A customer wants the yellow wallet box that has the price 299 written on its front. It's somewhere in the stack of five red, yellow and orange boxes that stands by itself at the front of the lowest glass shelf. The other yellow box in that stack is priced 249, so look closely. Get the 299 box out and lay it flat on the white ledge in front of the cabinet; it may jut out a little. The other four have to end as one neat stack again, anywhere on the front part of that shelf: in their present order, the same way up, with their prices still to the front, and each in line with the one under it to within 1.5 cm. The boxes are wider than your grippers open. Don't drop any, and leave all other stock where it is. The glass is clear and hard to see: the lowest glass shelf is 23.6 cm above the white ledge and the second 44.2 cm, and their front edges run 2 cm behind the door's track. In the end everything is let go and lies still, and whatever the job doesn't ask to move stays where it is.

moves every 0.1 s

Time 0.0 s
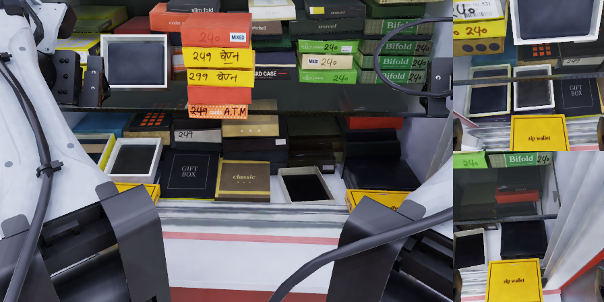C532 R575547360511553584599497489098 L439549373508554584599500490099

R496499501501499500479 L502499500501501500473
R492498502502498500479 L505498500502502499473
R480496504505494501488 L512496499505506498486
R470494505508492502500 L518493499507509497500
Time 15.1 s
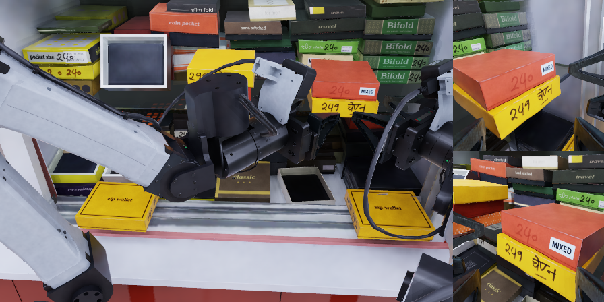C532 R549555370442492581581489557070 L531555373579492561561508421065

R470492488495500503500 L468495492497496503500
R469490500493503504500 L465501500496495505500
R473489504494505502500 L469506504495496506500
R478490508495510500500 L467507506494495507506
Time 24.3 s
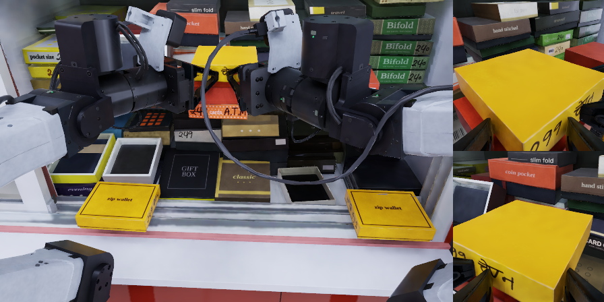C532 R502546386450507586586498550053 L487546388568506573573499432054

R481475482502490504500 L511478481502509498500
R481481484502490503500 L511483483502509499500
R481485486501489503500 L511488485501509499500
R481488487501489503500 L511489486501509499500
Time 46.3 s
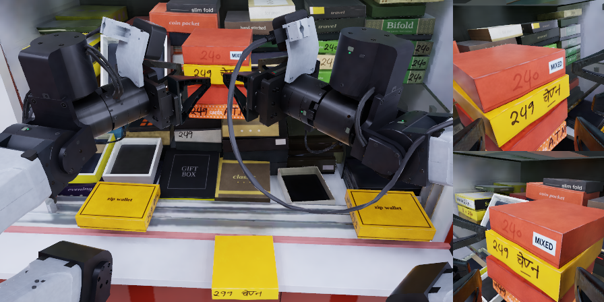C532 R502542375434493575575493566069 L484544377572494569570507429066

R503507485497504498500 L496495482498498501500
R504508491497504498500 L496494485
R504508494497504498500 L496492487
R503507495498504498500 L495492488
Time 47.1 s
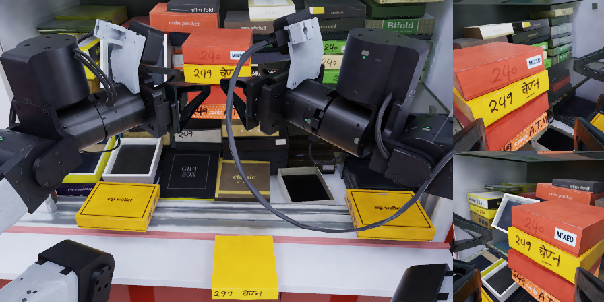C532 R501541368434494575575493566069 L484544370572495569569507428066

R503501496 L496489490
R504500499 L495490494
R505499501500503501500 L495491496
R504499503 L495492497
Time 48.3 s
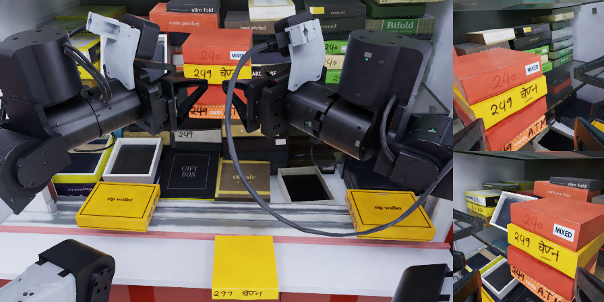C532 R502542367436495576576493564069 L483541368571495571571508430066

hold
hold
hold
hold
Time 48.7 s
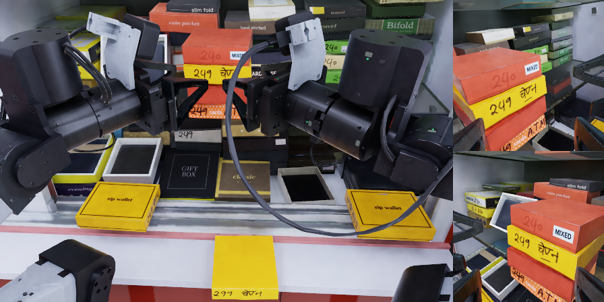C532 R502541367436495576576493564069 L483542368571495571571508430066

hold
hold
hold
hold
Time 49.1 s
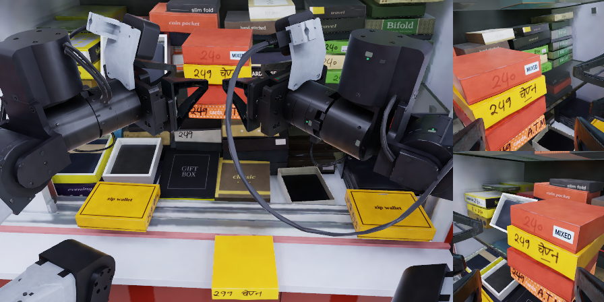C532 R502541367436494576576493564069 L483541368571495570571508430066

hold
hold
hold
hold
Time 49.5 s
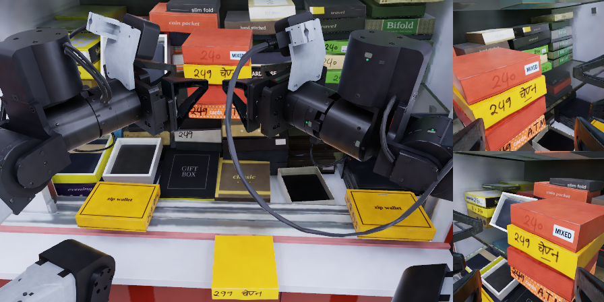C532 R502542367436495576576493564069 L483541368571495570571508430066

hold
hold
hold
hold
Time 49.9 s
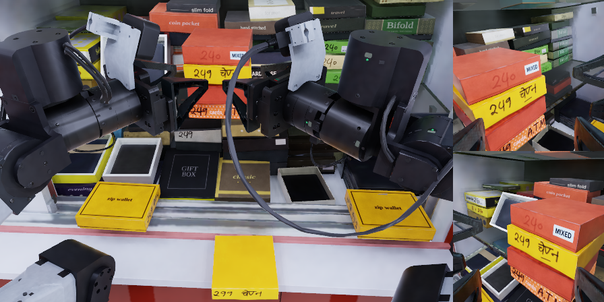C532 R502542367436495576576493564069 L483541368571495570571508430066

done
